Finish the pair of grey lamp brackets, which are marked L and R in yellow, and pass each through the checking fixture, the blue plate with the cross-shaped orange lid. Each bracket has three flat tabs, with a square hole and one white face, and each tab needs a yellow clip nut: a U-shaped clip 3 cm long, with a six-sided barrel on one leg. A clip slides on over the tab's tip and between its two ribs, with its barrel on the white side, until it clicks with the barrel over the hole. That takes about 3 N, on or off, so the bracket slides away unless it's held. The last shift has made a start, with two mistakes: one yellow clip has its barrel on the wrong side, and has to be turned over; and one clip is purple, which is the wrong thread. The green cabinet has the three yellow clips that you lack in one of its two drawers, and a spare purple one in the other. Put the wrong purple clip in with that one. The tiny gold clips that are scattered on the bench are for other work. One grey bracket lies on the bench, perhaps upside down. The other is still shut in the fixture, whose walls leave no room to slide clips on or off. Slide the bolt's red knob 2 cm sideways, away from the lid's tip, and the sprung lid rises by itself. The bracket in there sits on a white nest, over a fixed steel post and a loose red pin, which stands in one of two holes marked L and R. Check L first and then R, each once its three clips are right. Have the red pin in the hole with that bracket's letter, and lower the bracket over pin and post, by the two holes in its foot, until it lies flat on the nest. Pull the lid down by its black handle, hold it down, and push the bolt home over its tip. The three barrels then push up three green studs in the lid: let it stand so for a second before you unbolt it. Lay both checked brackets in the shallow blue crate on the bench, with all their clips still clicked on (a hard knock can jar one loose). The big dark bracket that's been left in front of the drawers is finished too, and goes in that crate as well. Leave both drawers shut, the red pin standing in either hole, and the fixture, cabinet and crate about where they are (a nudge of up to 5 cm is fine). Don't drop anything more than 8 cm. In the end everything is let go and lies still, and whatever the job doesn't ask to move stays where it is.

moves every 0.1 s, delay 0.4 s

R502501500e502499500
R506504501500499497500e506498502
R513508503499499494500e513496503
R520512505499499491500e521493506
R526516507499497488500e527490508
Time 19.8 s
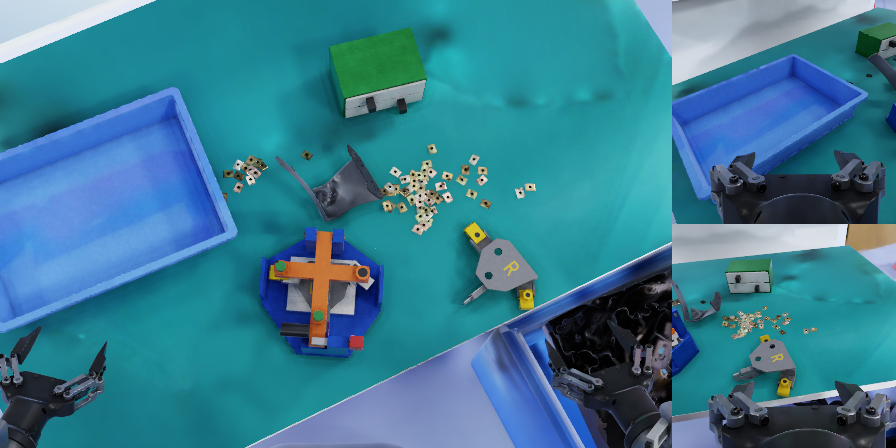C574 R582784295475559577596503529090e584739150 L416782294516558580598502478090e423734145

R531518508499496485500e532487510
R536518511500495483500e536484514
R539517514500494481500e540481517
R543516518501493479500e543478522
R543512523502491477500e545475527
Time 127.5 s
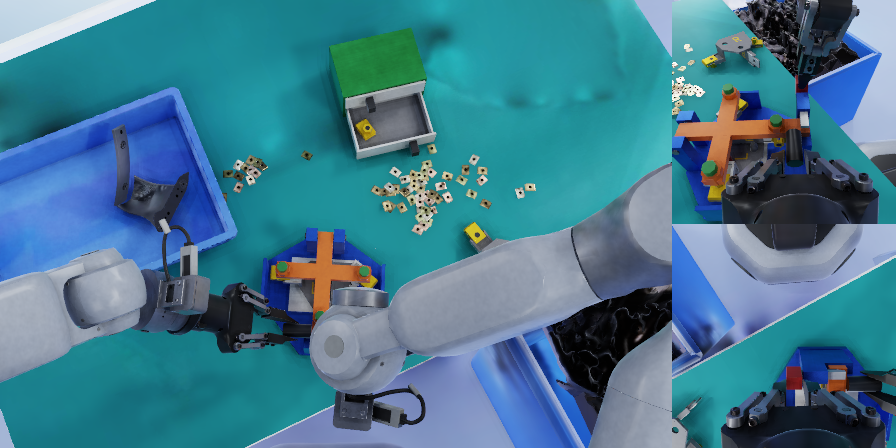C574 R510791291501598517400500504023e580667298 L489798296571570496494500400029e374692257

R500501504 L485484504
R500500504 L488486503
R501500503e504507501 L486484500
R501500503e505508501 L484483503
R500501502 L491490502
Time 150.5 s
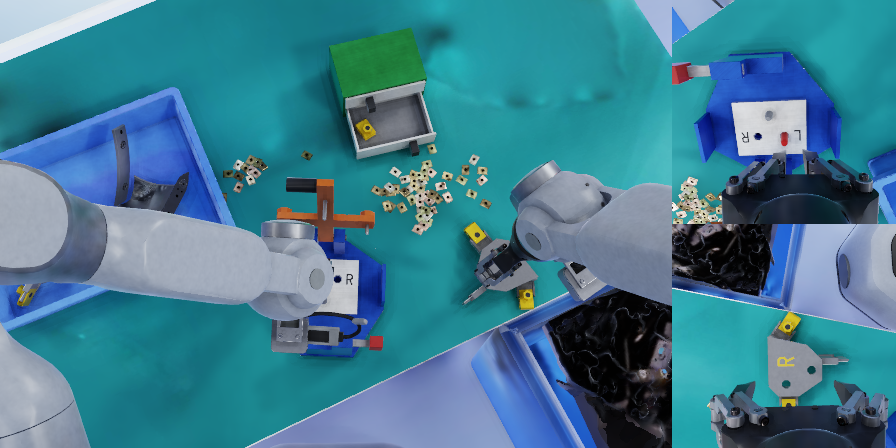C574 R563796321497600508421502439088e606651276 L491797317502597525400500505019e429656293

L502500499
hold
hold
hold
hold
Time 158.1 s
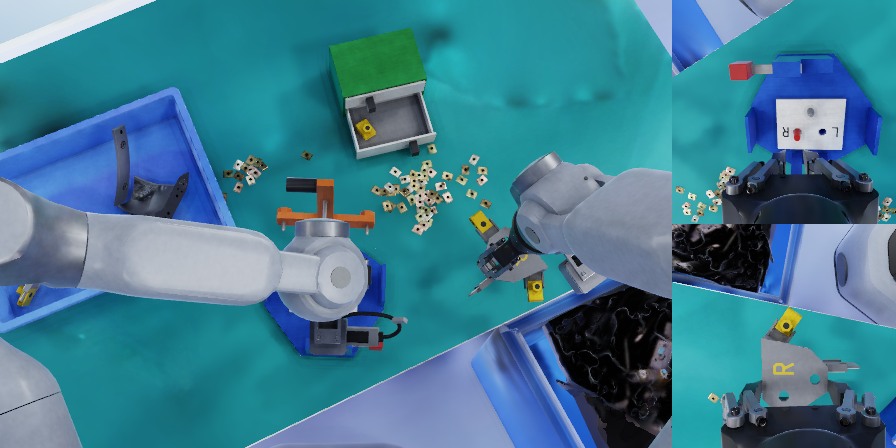C574 R562793322495600508421501438072e591640278 L503790316511596525401512501016e414677294

R484488497499494517490 L500491494498496481500
R485489497499494517490 L499492494498496481500
R484489498500494517490 L498492494497496481500
R485489497500495517490 L498493494496496482500
R483488497500495517490 L498493495496496482500
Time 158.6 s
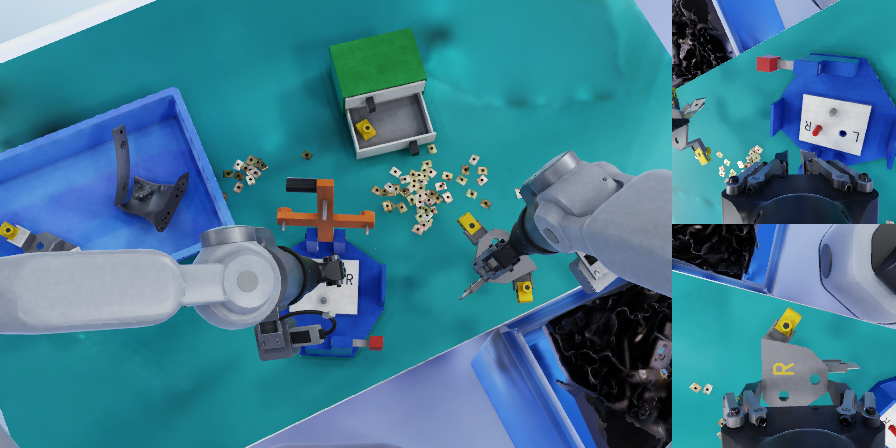C574 R557790321481598506426490433072e596641275 L504785315539588526410542493014e392682281

R484489497500495517490 L499493495496497481500
R484490497501494517490 L497493497495497481500
R484490497501495517490 L496494498495497482500
R483489497501495518490 L496493498494497482500
R483489497501495518490 L497494497494498482500
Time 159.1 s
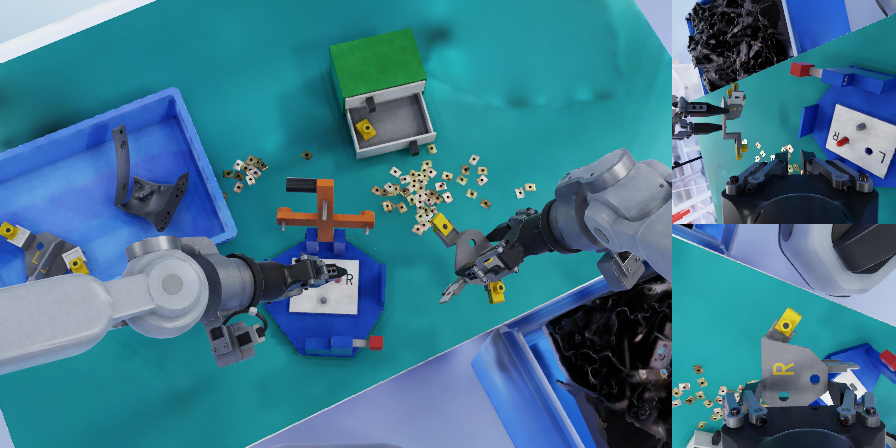C574 R547784319451587502441469426072e609646269 L505779313566571524430570485014e378690264

R484489497502495517490 L497494498494499482500e498502496
R483489497502495517490 L496495497493500482500e501501502
R483489497502496518490 L496495498493500483500
R483490497502497518490 L497495499493500483500
R483490496502497518490 L498495497493501483500
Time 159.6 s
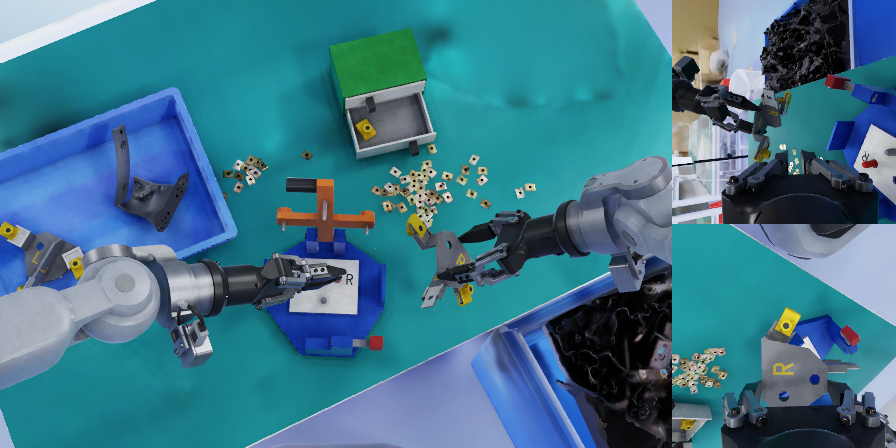C574 R538778317426567498462455419072e618657267 L505773311586546521459588475014e372695255

R483489497502496518490 L497495498493502483500e510504520
R483489497503497518490 L498494498493502483500e514502526
R484490498503498518490 L497496498493503484500
R491495498501499510490 L498499499495502491500
R492496499501499508490 L498505501
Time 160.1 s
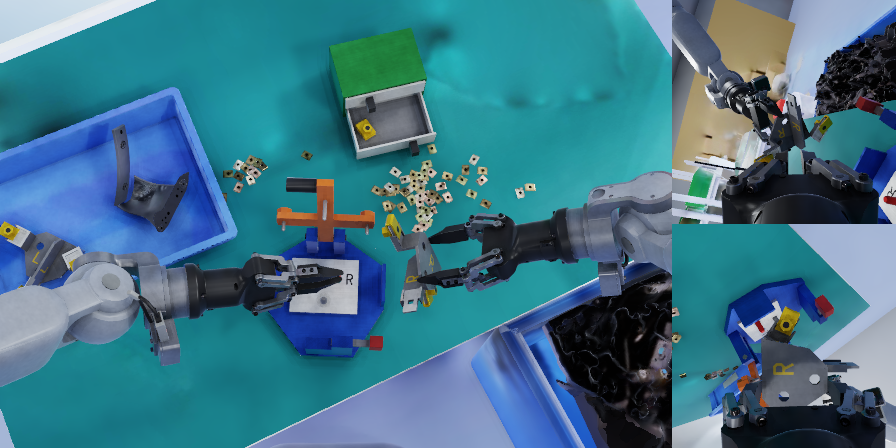C574 R529772314409540494484450415072e622669269 L505768310597517515489593464014e374698257

R489491499502499511490 Le508488514
R489494497501499511490 Le510485517
R494498499501499506490
R495498499501499505490e503516498
R494496500501500506490e505518497
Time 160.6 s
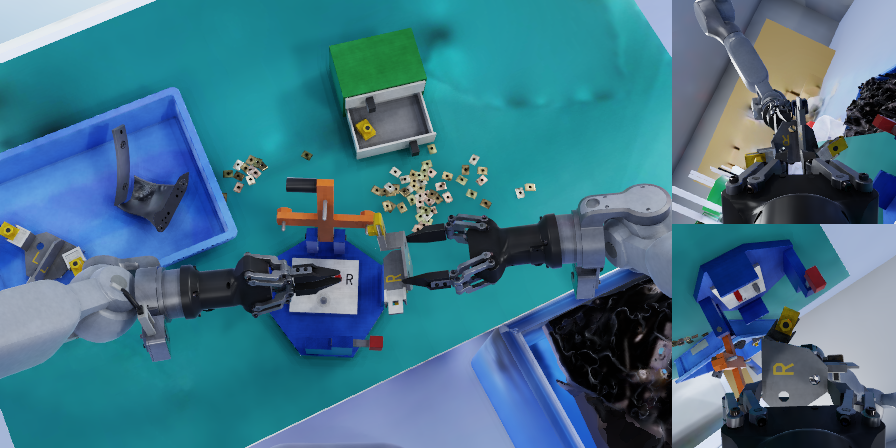C574 R522767313402517492499453412072e623680272 L504766309599500512505590456014e378700265

R495496499501500506490 Le507490511
R495496500501500506490 Le509489513
R495496500501500505490
R495497499501499505490e503516497
R496497500501499505490e504517496
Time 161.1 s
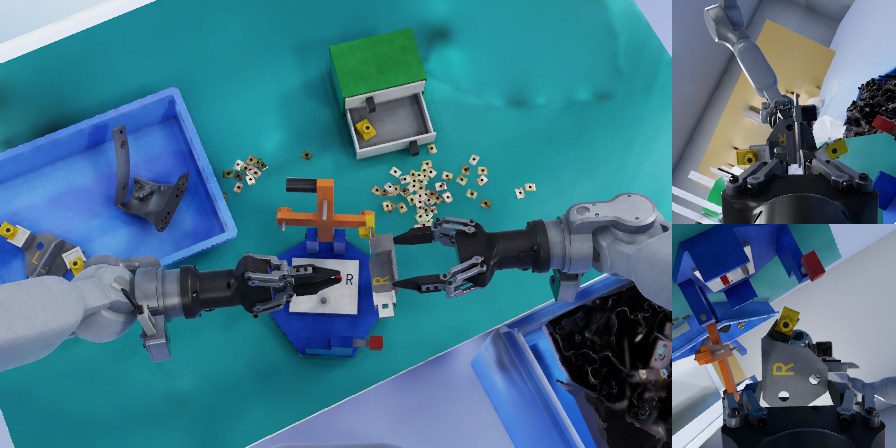C574 R519765312401505490506455411072e623688273 L504766309599500512505590456014e381696269

R499499501 Le504495506
Le504495506
hold
hold
hold
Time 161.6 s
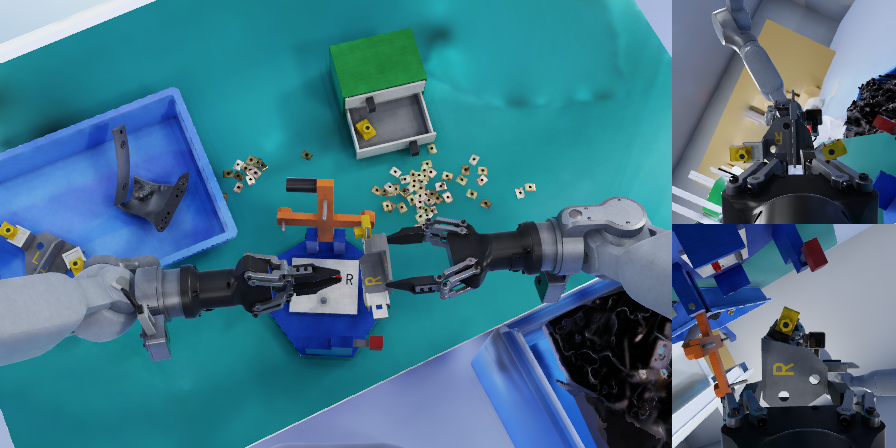C574 R516764312401497489511457410072e623694273 L504766309599501511505590456014e383694272

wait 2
L510500502
L519500503501500501500
L522500501
L519499500
Re504504495 L517500500e514499515
Re504504495 L517499500e514498515
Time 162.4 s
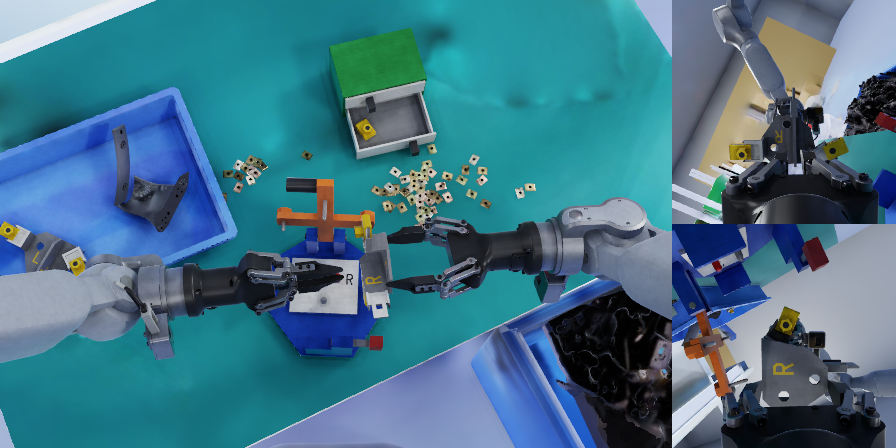C574 R516763312401496489511457410072e624695273 L507767310599502512504590457014e386693275

L516500499
L515500500
L510500499
L505500498
L501500498500500500486
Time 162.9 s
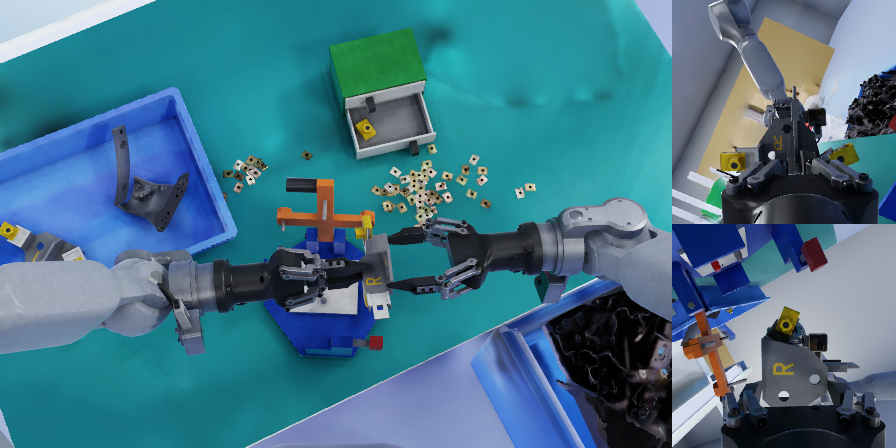C574 R516763312401496489512458410072e624696272 L515767311599502512504590457014e391693281

L501500499500500500486
L501500498499501499493
L501499499
hold
L501499499
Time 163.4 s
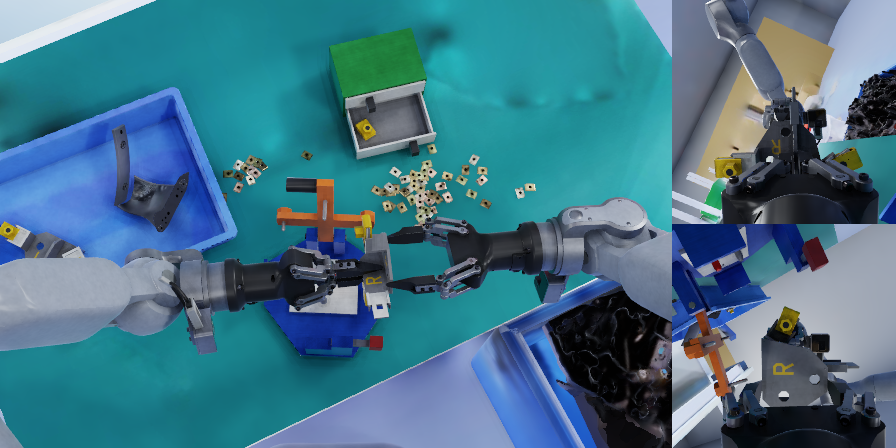C574 R516763312401496489511457410072e624696272 L518767311599502512503590457006e393693282

R500500500500500500518 L501499499
R500500500500500500518 L501499499
R500500500500500500514 L501499499
hold
hold
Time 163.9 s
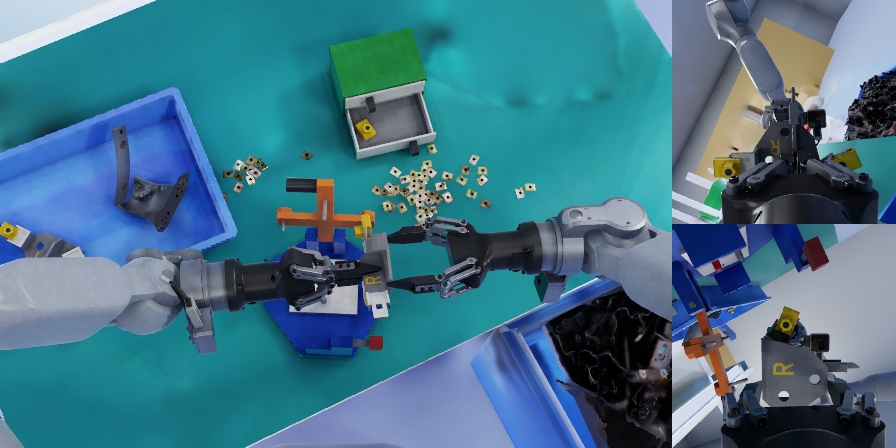C574 R516763312401496489511457410073e624696272 L518767311599501511504590456004e393693282

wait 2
R511500501
R522500503
R526502505 L502489509496498503497
R522502504 L504478519491495505497e502467500
R519502503 L504470523491495504497e503462499
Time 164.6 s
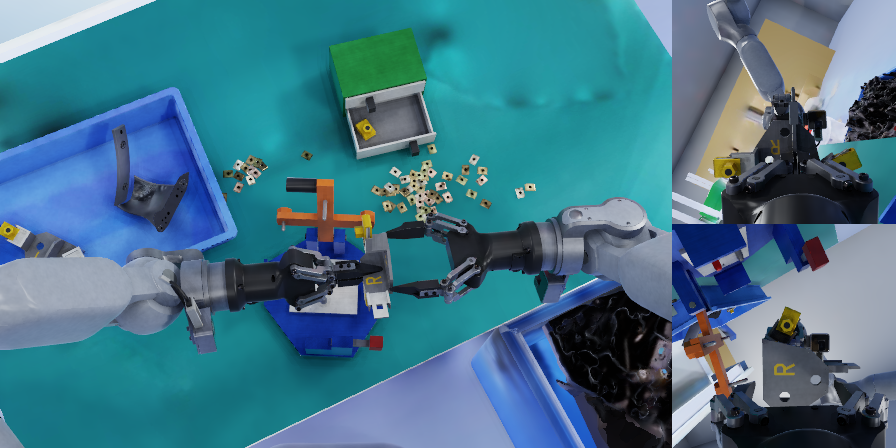C574 R517763312401496489512457410088e625696272 L518767311599501511504590456004e393692282

R511502502 L504475521490496505497
R504502500 L504477525488495505497
R500500499 L504480520491496504497
L504485521490495505497
Re503503496 L504488527487493506497e506476498
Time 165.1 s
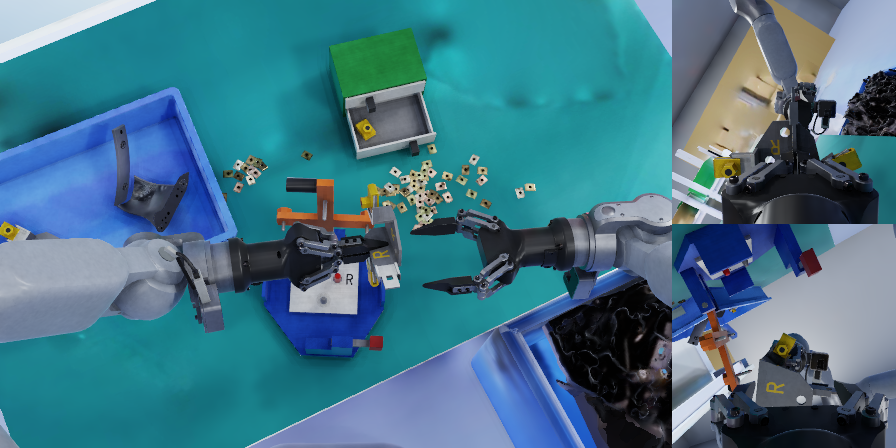C574 R527763313401496489511458410088e627696269 L520759319598509517502584445004e394682282

Re503503496 L503489519493496504497e501488496
R502504511497508497460 L503491522493495503497
R503508523495515494460 L503497531487491505497
R505508525494517494460 L506497536487490505497
R504507524494517495461 L506500536487490505497e514491507
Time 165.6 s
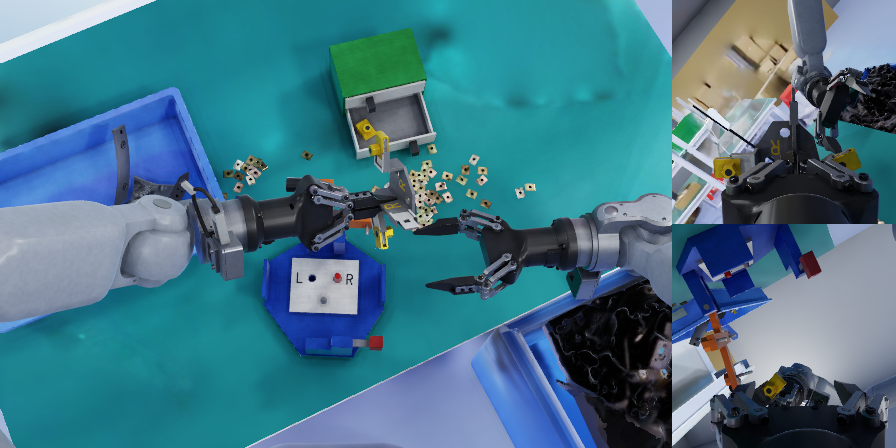C574 R527764313401497489511457410088e628696267 L522751331595522523501571429004e398669282

R504507523494517495472 L504508535487490505497e514497509
R504507523494517496485 L505510536488489504497
R501503513496510498500 L503509522493493503497
R501503511497509498500 L503511520494494503497
R503505519496513497500 L502519526490491503497
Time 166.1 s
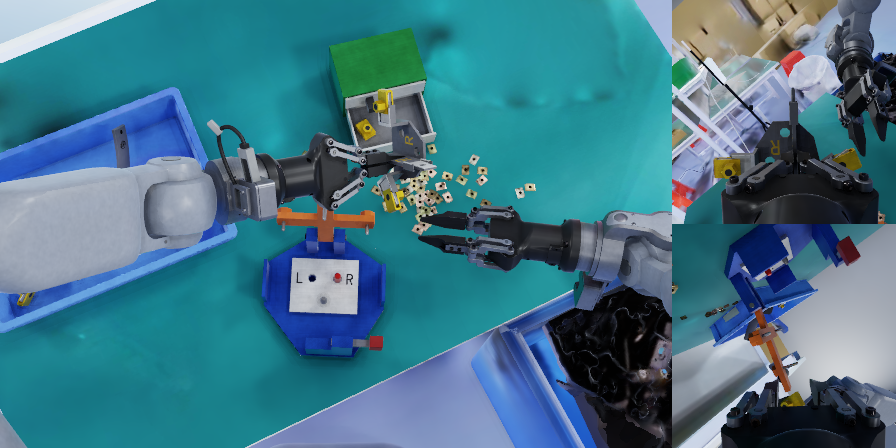C574 R530768327402508520479449417023e632694261 L525752348587538532510551414004e404663285

R502504514496511498500 L504516522492493502497
R501504512497510498500 L503518521493493502497
R503505516497512498500 L502524524492491503497
R502504515496511499500 L503525523493491503497
R501504514497510499500 L503525521493492502497
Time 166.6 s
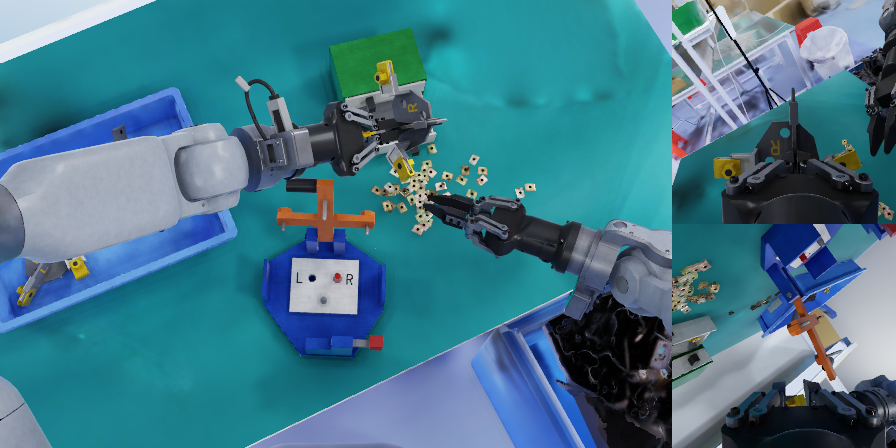C574 R532771335409514538461445426020e634692257 L527759358580547537519538410004e411664289

R501504513498510498500 L502524519494493502497
R500502511498508499500 L501521517495494502497
R499501508498506500500 L501517514496495501497
R499501507499505500500 L500513511497496500497
R499502507498506499500 L499507506498498500497
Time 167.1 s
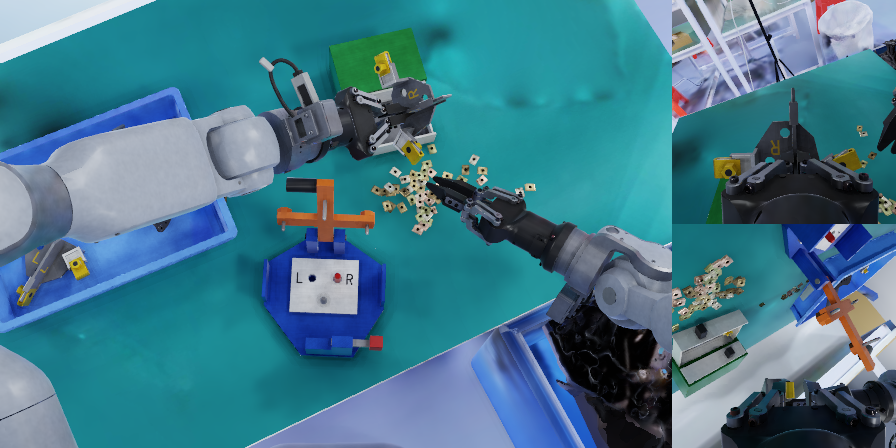C574 R535774344420520557444443440020e634692256 L529772369571557541532527409004e420670295

R499502508498506499500 L499502503
R498500507499505500500 Le496505499
R499500506499504500500 Le495505499
R499501505499504500500e501505499
R499501505500504500500e501506499
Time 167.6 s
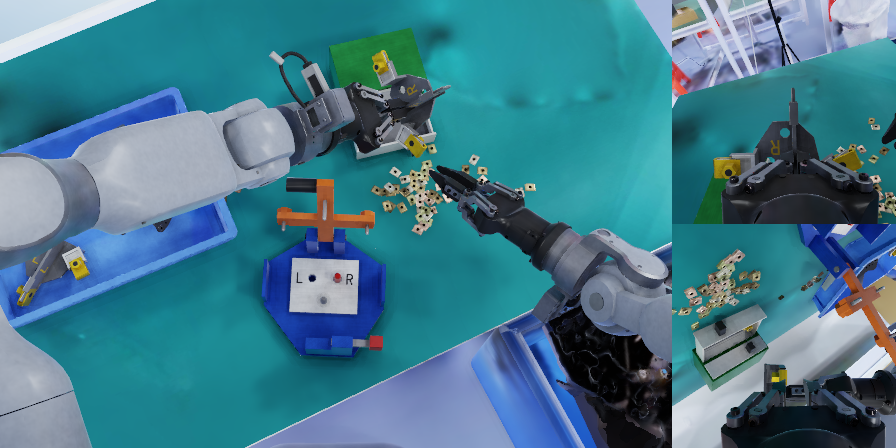C574 R536776348427523564437442449020e634692256 L530777373569559542536523410004e423674298

R499501504499503500500
R500501504499503500500
R499500503
R498500501
hold
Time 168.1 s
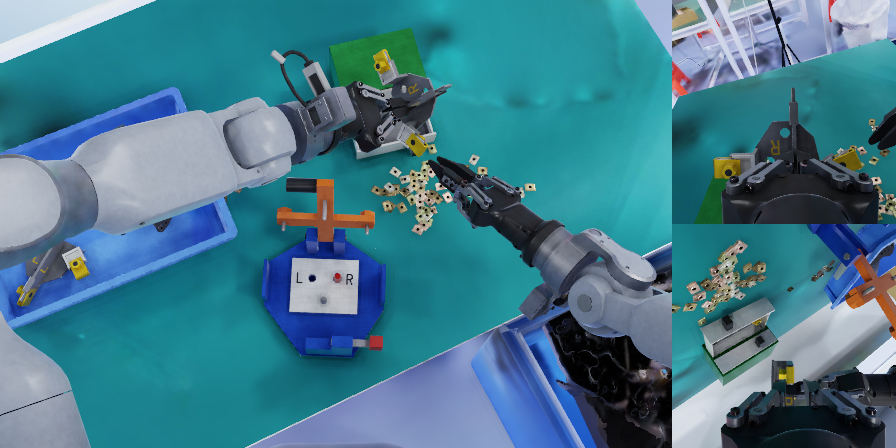C574 R536776352432524569433442455020e634693257 L530777373569559542536523410004e422676298

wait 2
R493500507
R487501514500500501500
R486501515
R489504512
R495503507
